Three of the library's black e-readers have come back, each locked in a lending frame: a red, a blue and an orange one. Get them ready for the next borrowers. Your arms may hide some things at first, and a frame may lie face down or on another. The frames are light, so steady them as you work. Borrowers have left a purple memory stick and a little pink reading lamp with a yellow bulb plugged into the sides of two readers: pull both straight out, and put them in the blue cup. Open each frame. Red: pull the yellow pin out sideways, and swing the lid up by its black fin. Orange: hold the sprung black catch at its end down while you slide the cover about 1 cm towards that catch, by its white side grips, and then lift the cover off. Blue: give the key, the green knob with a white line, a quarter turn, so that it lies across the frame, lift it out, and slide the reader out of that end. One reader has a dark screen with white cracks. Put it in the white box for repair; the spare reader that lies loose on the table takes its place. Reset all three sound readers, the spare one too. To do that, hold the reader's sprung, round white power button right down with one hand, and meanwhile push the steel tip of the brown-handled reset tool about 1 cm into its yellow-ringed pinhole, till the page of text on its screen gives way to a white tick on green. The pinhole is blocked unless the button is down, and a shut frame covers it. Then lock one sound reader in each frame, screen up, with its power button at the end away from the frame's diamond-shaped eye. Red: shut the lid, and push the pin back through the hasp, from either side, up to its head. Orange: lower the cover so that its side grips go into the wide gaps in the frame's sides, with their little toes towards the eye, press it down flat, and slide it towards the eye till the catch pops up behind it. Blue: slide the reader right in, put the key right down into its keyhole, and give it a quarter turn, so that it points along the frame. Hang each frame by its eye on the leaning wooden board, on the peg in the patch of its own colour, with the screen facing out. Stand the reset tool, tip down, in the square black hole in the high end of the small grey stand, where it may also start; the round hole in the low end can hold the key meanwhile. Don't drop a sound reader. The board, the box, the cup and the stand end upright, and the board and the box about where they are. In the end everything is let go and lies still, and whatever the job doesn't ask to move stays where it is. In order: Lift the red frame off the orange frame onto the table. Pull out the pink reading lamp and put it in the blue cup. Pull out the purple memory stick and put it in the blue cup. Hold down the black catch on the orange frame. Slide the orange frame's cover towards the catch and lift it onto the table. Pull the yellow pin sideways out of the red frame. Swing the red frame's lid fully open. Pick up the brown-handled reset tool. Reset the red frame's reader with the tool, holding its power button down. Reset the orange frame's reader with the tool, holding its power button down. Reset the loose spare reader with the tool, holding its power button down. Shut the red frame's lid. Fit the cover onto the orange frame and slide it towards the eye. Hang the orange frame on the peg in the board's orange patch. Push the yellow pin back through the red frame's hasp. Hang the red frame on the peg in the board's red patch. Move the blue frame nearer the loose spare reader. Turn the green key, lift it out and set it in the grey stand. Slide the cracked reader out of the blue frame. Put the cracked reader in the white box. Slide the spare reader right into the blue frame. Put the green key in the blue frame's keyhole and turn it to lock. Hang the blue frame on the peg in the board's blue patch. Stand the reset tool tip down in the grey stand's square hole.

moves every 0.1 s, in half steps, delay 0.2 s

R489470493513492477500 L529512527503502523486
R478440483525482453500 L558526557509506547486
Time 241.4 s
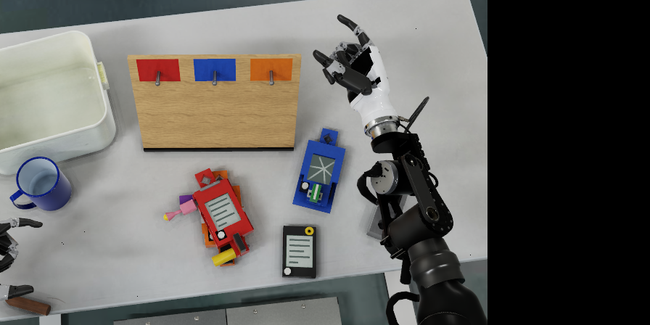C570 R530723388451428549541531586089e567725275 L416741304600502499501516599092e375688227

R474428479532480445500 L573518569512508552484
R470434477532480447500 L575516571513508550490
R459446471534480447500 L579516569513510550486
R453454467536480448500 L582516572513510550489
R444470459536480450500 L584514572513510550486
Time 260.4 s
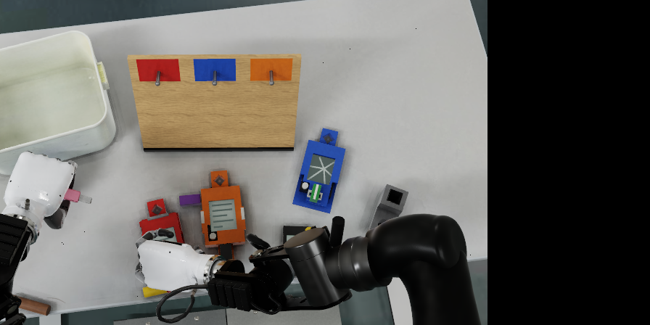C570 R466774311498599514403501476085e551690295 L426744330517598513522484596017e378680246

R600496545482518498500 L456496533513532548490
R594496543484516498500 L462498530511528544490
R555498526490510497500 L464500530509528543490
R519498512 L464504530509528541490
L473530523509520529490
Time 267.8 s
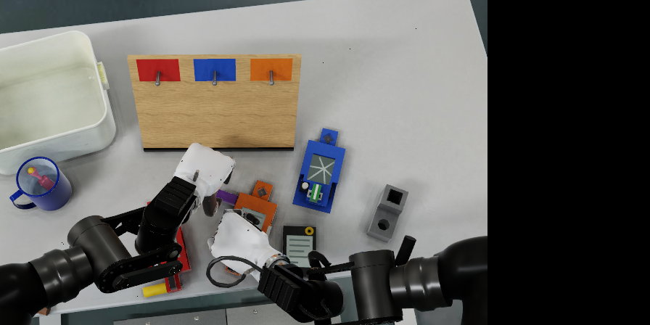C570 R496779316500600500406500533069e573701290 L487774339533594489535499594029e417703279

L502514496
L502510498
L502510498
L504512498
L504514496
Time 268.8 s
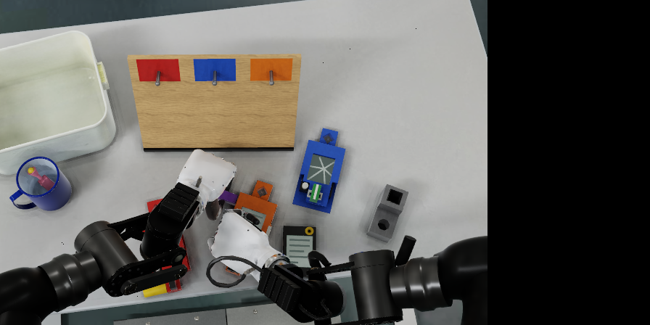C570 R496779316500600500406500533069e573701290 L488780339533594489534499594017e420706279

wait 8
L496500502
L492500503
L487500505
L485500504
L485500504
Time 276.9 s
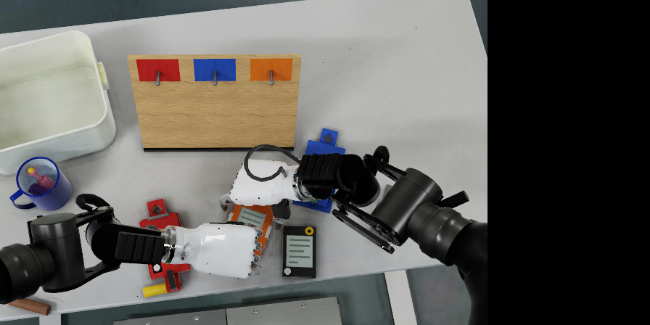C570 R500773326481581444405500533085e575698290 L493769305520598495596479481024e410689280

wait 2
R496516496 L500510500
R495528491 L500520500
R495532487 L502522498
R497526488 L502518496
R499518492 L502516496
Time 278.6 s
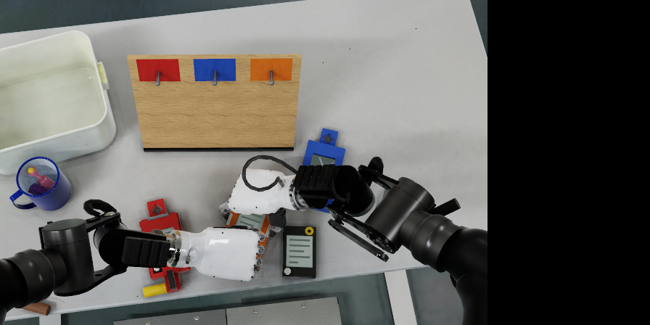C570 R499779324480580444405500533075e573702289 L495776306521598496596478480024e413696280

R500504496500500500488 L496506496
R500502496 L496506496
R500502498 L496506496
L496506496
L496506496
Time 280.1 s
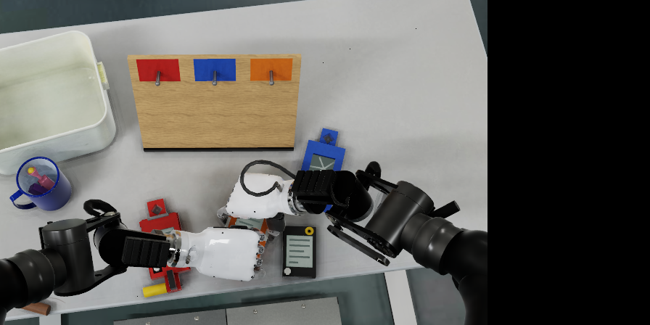C570 R498779322480581445406499533075e575702289 L495776306521598496596478480024e413696280

R500468500 L496508496
R498466502 L496506496
R498476502 L496506496
R499488506 L496506496
R500494504 L496506496
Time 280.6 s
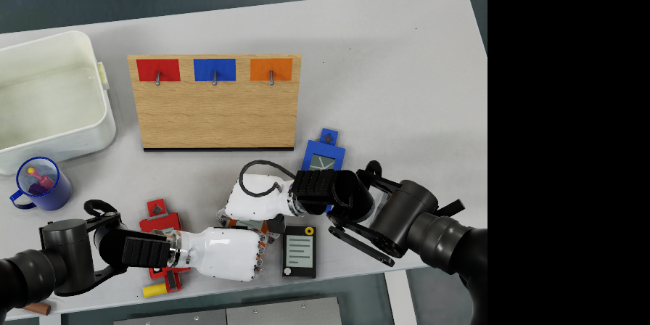C570 R498774321481580444405500532075e576700289 L495776306521598496596478480024e413696280

R500496504 L496508496
R500496504 L494506495
R500496504 L496506496
R500496504 L496506496
R500498502 L494508495
R500498502 L494508495
L496506496
L496506496
L494506495
L494506495
R520488516 L496494496
R541478533 L496482496
R535466560 L494466499
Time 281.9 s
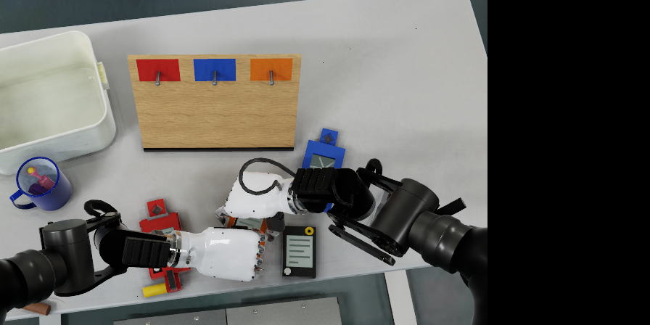C570 R498773321480580444405500532075e577699289 L495776305521598495596478480024e412695280

R522460575500504500490 L494454503
R527464578502512500490 L496468504
R545472569502518498490 L496488502
R575486563500526498490
R600492564500534500490
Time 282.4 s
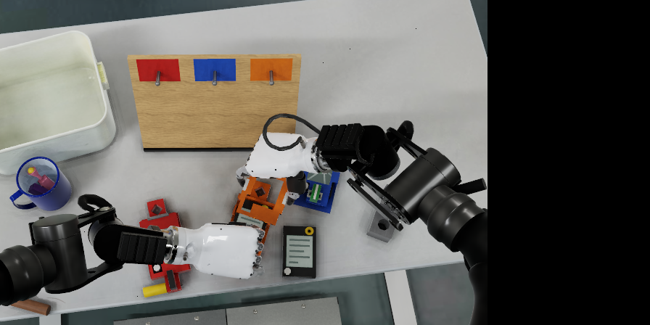C570 R507765337477580445407500538075e576694291 L494770305520598495596479480024e410691280

R610500557500536500490
R607504550500534498490
R603504548500534498490
R603504550500534500490
R603504548500534500490
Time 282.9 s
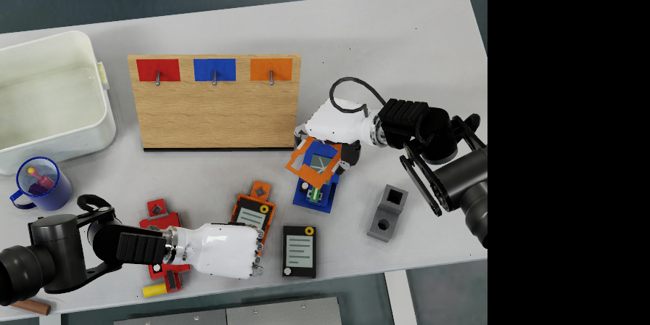C570 R531763352463581454422500563075e583693288 L494769305520598495596479480024e410690280

R601504548500534498490
R604506546498536498490
R606508546498536500490
R586520524500528500490
R564528501500522498490
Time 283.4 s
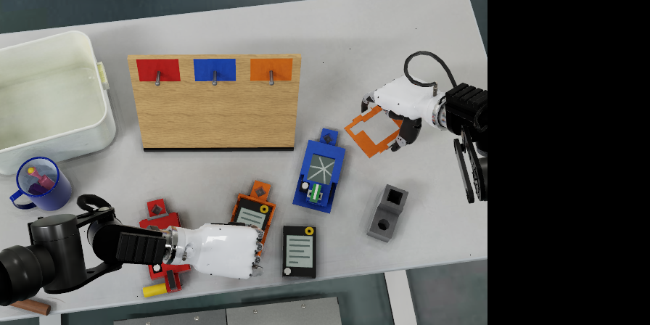C570 R559763365450581468446500584075e586694286 L494769305520598495596479480024e410690280

R542550465498514500490
R531566439500508500490
R518568450
R511560477
R499534494498500500518
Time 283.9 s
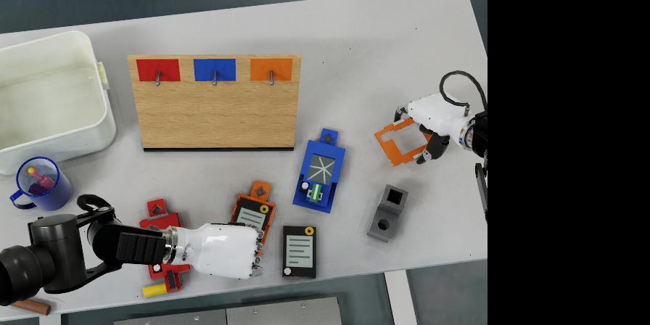C570 R572775360446581476459500591075e591699282 L494769305520598495596479480024e410690280

R494516495498498500518
R498506498500498500510
R498504498
R498504498
R498504498
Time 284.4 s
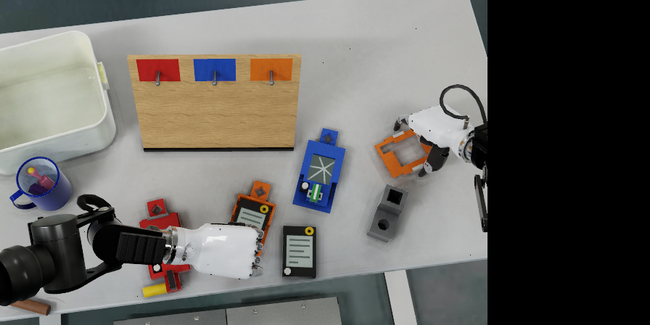C570 R572779359446581476459500591085e589702281 L494769305520598495596479480024e410690280

R500504498
hold
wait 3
R504486502 L481468526492484497500
R508472503 L460436550483466494500
R513458506 L451428561483462494500
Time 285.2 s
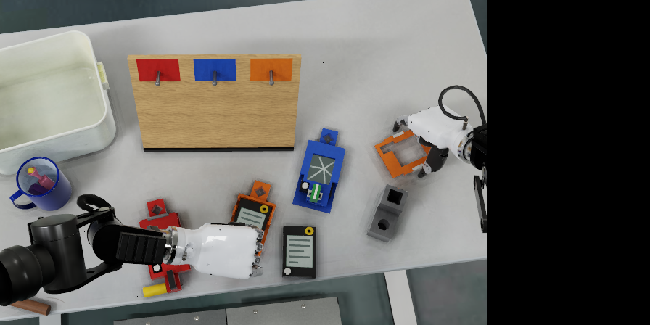C570 R572779359446581475459500591085e590701281 L493767306521597492596478485024e408689279

R513454508 L450438553484466496500
R494438499504496498500 L451450541483464494500
R477422491506492499500 L450460535481460494500
R445434472512480499495 L443472526479454494500
R420454457516472498495 L439478521477450493500
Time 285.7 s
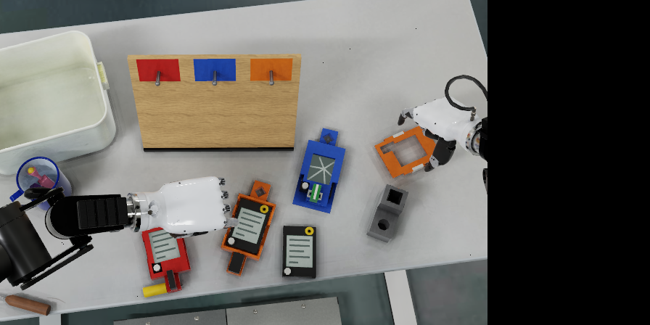C570 R570766358448582475456500590085e596695278 L481752318531594484593473523024e398682273

R402478441516466498492 L432490510473448493500
R396490438518464498493 L431498504471444491500e453500448
R395500436518462498492 L434510497473446491500e457506449
R396500438519464496494 L435524487473448493500
R398500440519466496492 L444532480475454493500
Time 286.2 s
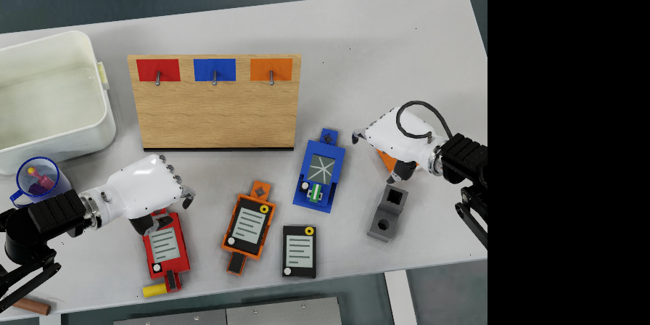C570 R548761346457587475433488573076e603689273 L468749321546587481572477565024e389679264

R394498438516464498494 L449538474477458493500
R392500438516464498492 L456552465479462494500
R392496442518464498494 L459562457480464496500
R390496441518462498492 L460576447481464494500
R390496441518462498494 L460584441479462494500
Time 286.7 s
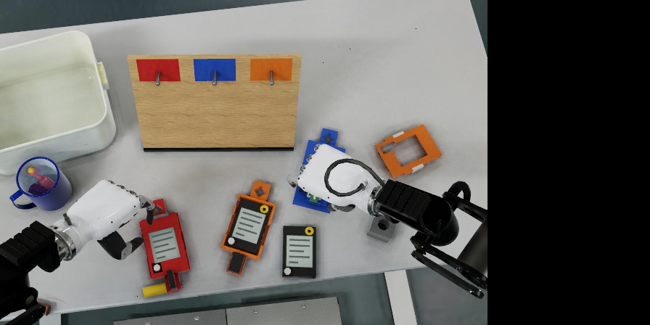C570 R519761330470593478411481542060e599692276 L454760315559579484536492593024e383682255

R390496439516464500491 L474556459484476496500
R390496439516464498494 L494518483494494499500
R390496439519464496492
R388494439518462498494
R383500434518460498491
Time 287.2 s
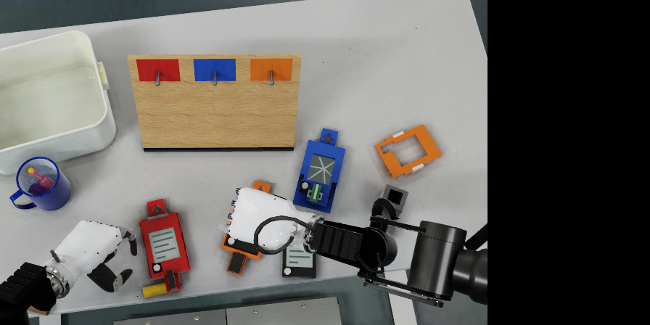C570 R495761317478596485403480511046e589696283 L449770307563576487520500598024e381686251

R379506434521458496493
R403528447516468498500
R434548462510478499500e422506517
R470534481504490498500e454496511
R488504499
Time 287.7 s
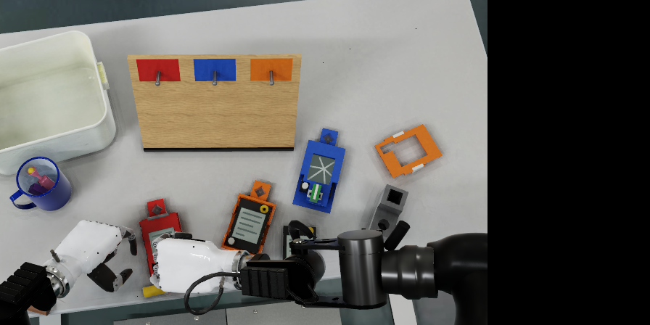C570 R468768301484599494405483476035e569701291 L449770307563576487520500598024e381686251

R498496504
R500498504
R500498504
R500498502
R500498502
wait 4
R498512502
R498522502
R498526498
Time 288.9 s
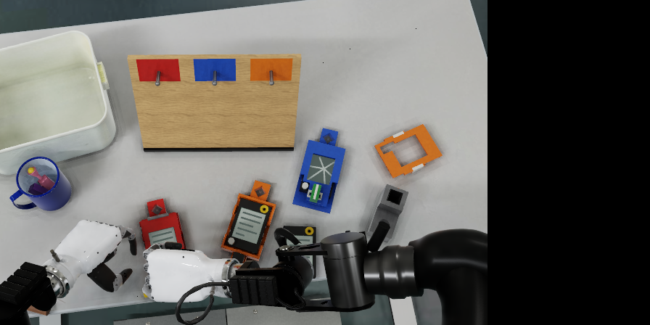C570 R466768301485599496405484474035e564700292 L449770307563576487520500598024e381686251

R498522496e479486508
R498518496e477478511
R498512502
R496512500
R498516498
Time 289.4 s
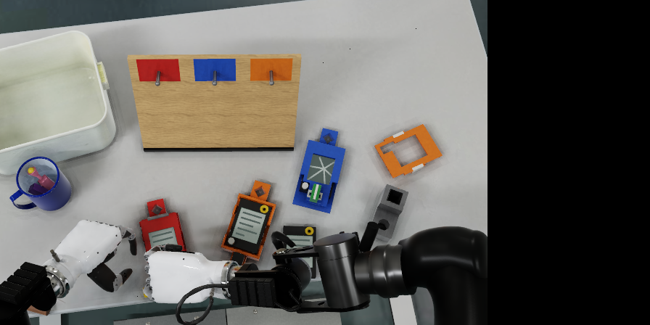C570 R466773301485599496405484474035e561700293 L449770307563576487520500598024e381686251

R500514496e485492504
R500508496498500500468e487488505
R498500500500498500468
R498500500500500500494
R500500500500500500494
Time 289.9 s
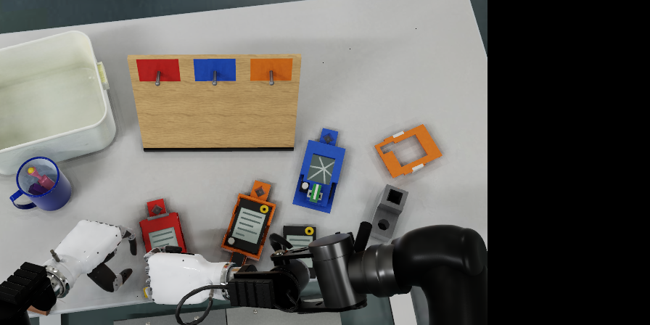C570 R466776301485599495405484474010e558699293 L449770307563576487520500598024e381686251

R500500500500500500494
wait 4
R505500507500518500494
R512500515500534500494
R514500516498540502494
R514502518498540502494
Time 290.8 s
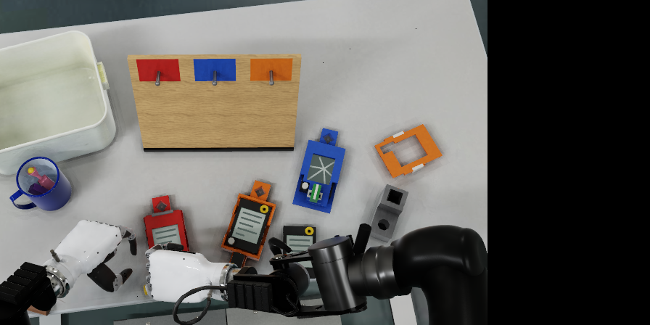C570 R466775302484599497403484483010e559700293 L449770307563576487520500598024e381686251

R514502516498540500494 L530510501
R513502513500540500494 L562520503502500498500
R504500504500522502494 L555514498
R498500496 L523506495
hold
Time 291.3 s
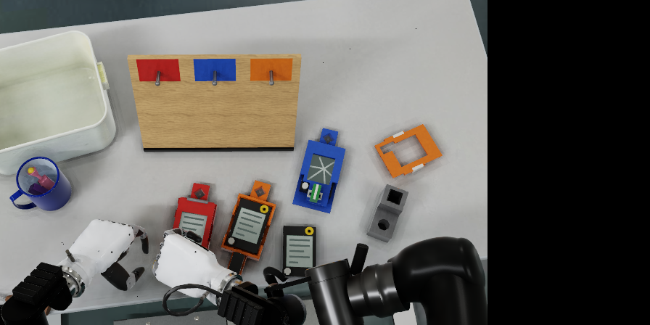C570 R470776307484599503403484517010e559706291 L455772308563576488520499598024e383690254

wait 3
L504512500
L508522501
L508524497
L508518497
L506514499
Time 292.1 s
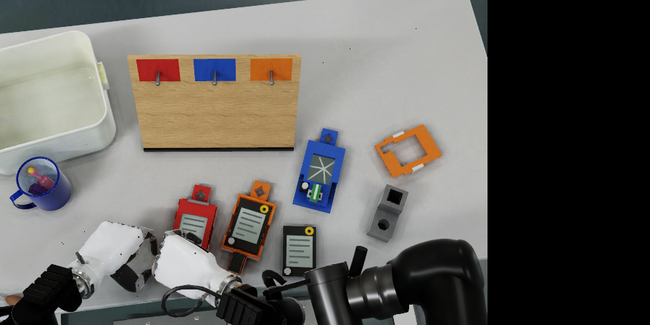C570 R470775307483599503403483519010e559707290 L457775308564576488520498598024e385692256

L504514498
L502510498
L504508498
L506510499
L506512497
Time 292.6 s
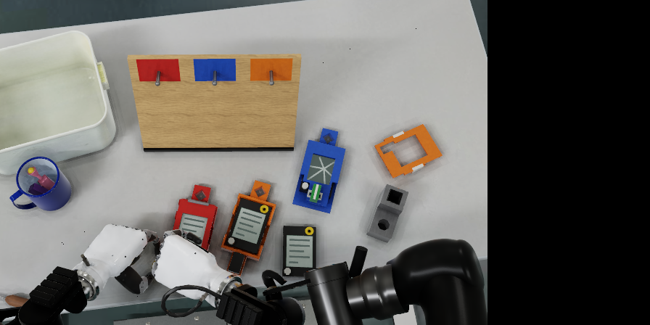C570 R470775307483599503403483519010e559707290 L458778308564576488520499598024e386695257

L502508496498500500477
L500502498498500500477
L500502500500500500487
L500502500500500500487
L500500500500500500487
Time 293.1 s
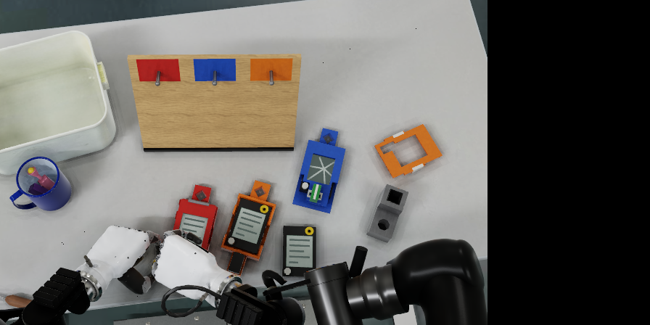C570 R470775307483599503403483519010e559707290 L459780308564576488520499598016e387696257

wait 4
L490500501
L479500504
L471502507
L467502506
L471502507
L475502505
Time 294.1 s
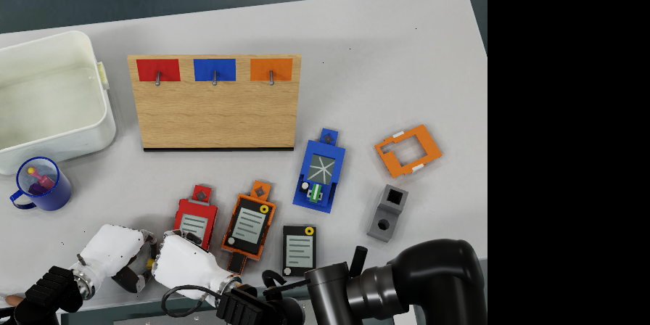C570 R470775307483599503403483519010e559707290 L456780308564576487521499598016e386695256

L481500504
L488500503
L490500503
L490500503
L486500502
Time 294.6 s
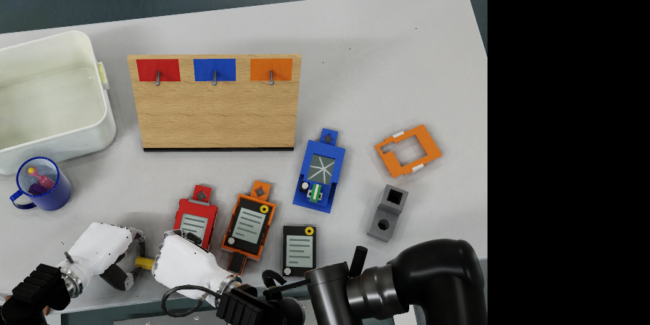C570 R470775307483599503403483519010e559707290 L452780309564576488520499598016e384694255

L486500502
L490500503
L494500501500500500518
L498500502500500500518
L498500502500500500511
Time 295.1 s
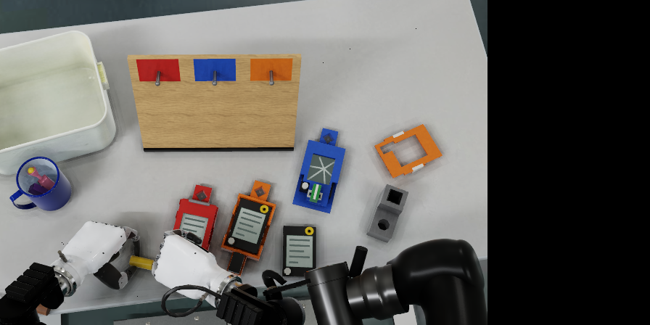C570 R470775307483599503403483519010e559707290 L449780310564576488520499598016e384693254

L500500500500500500505
hold
hold
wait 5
R502480504479500504494 L496488502
R501458508457500509494 L492476503
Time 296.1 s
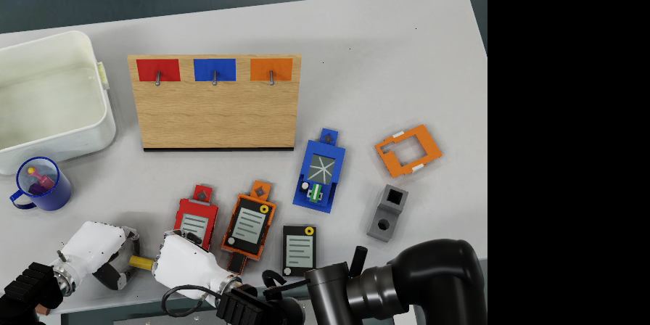C570 R470775307483599503403483519010e560706291 L449780310564576487520499598025e384693254

R503442525454500513494 L487468505
R505442531456500513494 L487468505
R506444537454502511494 L464476494503500512505
R508446539454502511494 L440484483505502523505
R509452543454502511494 L416490474509502531506
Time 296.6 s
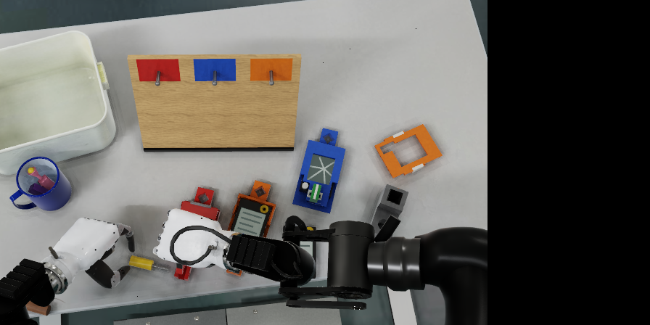C570 R471765309475588460404485525010e565698293 L445774309561578487521499598026e381687250

R509456547454504511494 L403492469510500537505
R507460549454504511494 L401492467510500539506
R505462547454502513494 L401492467510500539505
R501478530475502507528 L401494465510500539506
R495492511496502502528 L400496463508502539505
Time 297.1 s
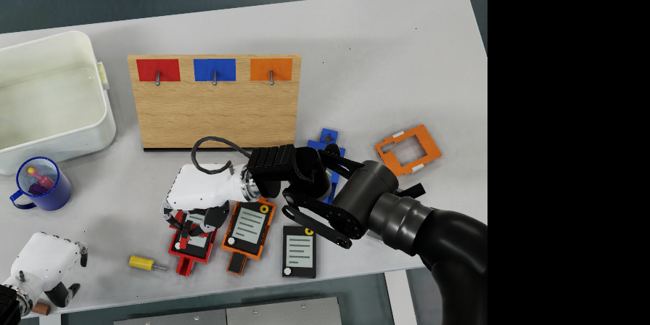C570 R473755317468562429406488531010e563695294 L425773301535593493524499597029e377678242

R494496497500498502518 L400498461508500539506
R496496500500498502505 L400498463508500539506
R498496500 L443500473504500521505
R498496500 L481500490
hold
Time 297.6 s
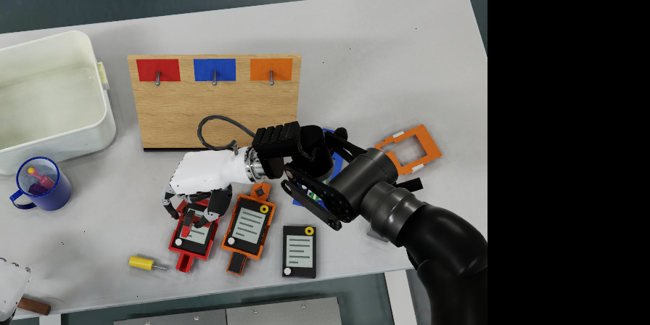C570 R473753320466557425406488533029e560695294 L400773292501600500526499597034e376672233

hold
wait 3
R499496490525500489500
R498490482551500480500
R497482472561498477500
R498486468563498473500
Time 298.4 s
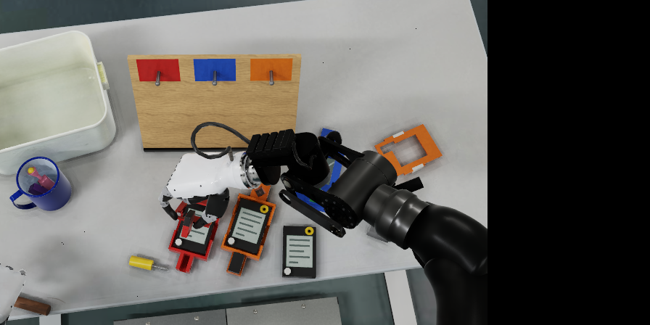C570 R472752319471572437406489531029e562693295 L399773292501600501526499597034e376672232

R494500461557498474485
R493514459551496478485
R489528456549496477484
R488532460551496476490
R494534479549496477494
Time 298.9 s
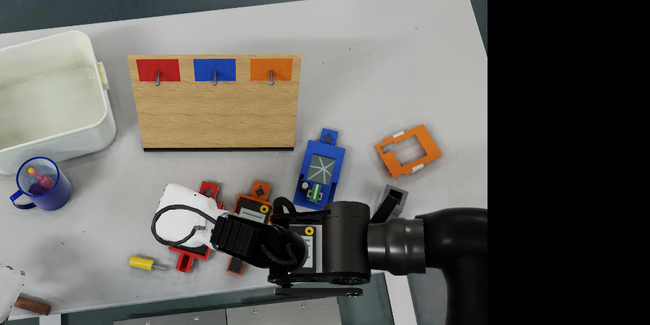C570 R472753314489597480404495529014e562688295 L399773292501600501526499597034e376672232

R498536500547496479500e476624467
R500526502526498487500e502614468
R508528487500504496500e504560480
R503512490
R500502496
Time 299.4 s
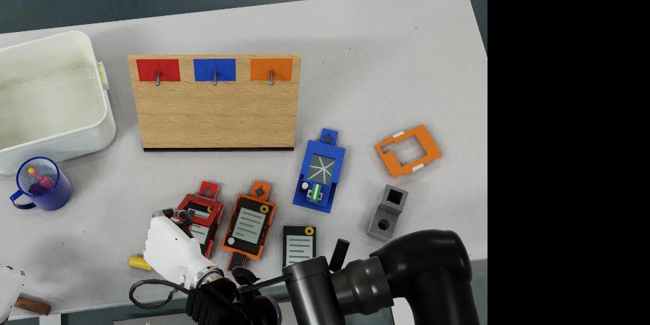C570 R472759312505598517403501526000e554702293 L399773292501600501526499597034e376672232

R500502498
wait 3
R506488521
R513474544
R519460563
R519460565e525474507
R518464568e524478505
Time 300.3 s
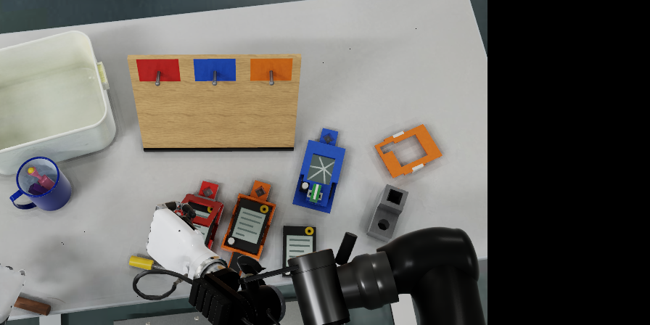C570 R473757317505599515403501525000e556700293 L399773292501600501526499597034e376672232

R523474567
R522478569
R522482573
R521490567
R518496556
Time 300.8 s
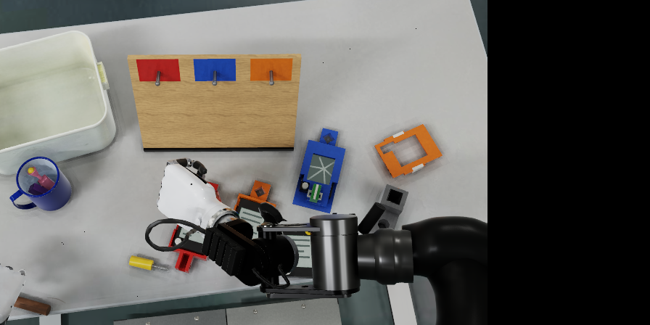C570 R478750334505599515403501525000e561693295 L399773292501600501526499597034e376672232

R515498544
R509498527
R507500523
R507502523
R507502523
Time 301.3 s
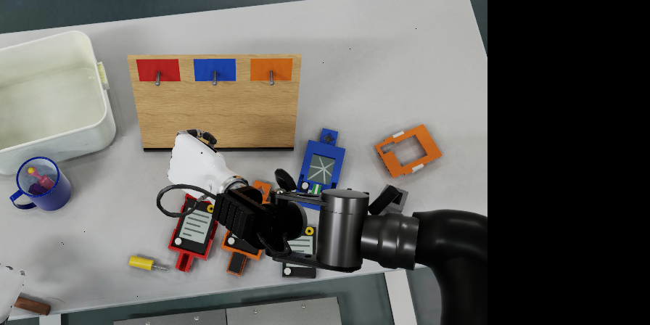C570 R481750343505599516403501526000e562691295 L399773292501600501526499597034e376672232

R506500519
R504500517
R504500517
R504502517
R502500514e492488503
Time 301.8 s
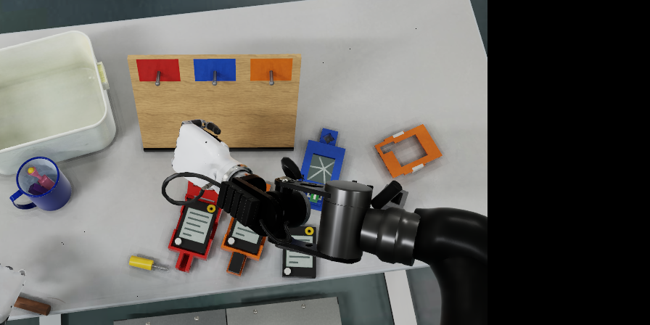C570 R482751347505599516403501526000e562690295 L399773292501600501526499597034e376672232

R501498508e494488503
R500494504
hold
hold
hold
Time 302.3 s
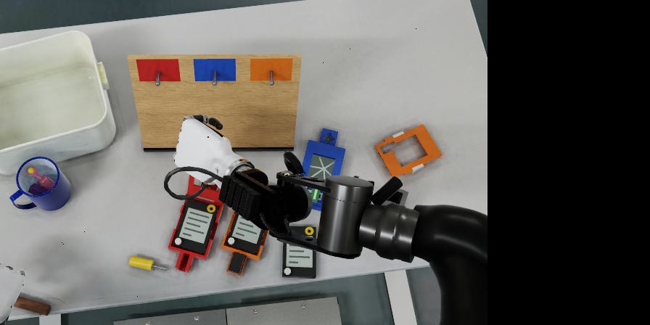C570 R483751349505599516403501526000e562689295 L399773292501600501526499597034e376673233

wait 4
R497494494 L502514502
R495488487 L502526502
R495486487 L504530500
R497488490 L504526500
R498494496 L504514500
R498492496 L504508498
R499490494 L502506500
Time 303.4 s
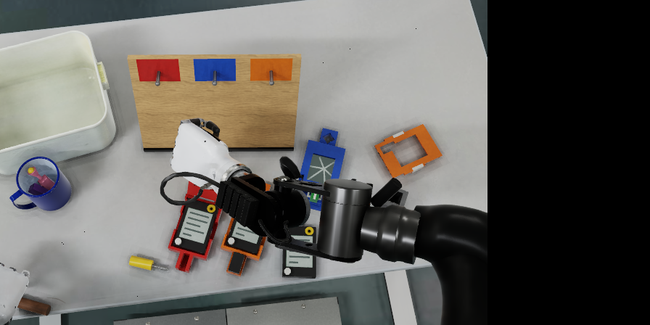C570 R482749347505598516403501526000e562688296 L399778292501600501526499597034e376676236

R497490492 L502506500
R499492492 L502506500e499510492
R499492492 L500506500e497512490
R497490494 L497514488
R498494496 L499508494
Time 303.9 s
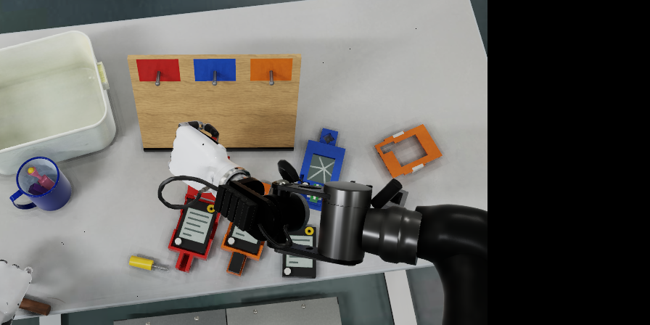C570 R481747345505598516403501526000e562687296 L400779294501600502526498597034e376677236

L502502500500500502463
L500500500500500502463
L504500500500502500487
L504500500500502500487
L502500502500500500487
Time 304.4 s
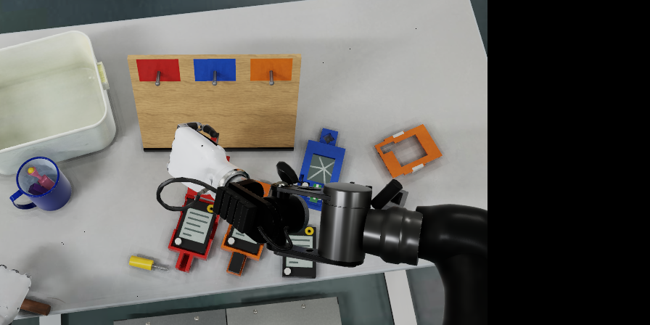C570 R481746344505598517403501526000e563687295 L399780292500600500526500597017e376678235

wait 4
R505498492486506519514 L504476500
R512498483472510537507 L508454503498500498490
R522502484467512543506 L534452518495502487490
R524506485467512543505 L561460531494504479490
R522506484469512543508 L586464542493506473490
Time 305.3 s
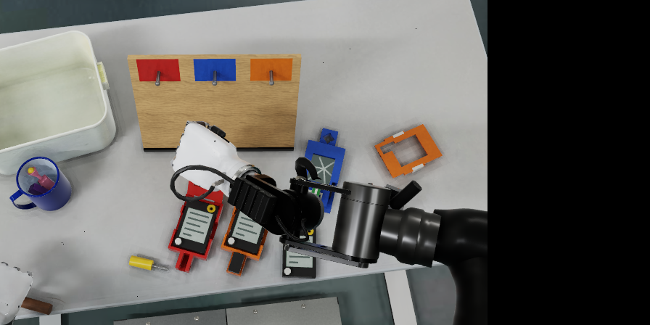C570 R481746341488599503406487531005e569690294 L402775293503600498526501597017e376675234

R522506482469514543508 L596468545489506469490
R522506482467514545510 L604468546489508469490
R522506482467512545508 L600470545491508469490
R524508483467512543510 L602470546491508469490
R522508482467512543508 L600472545489508469490
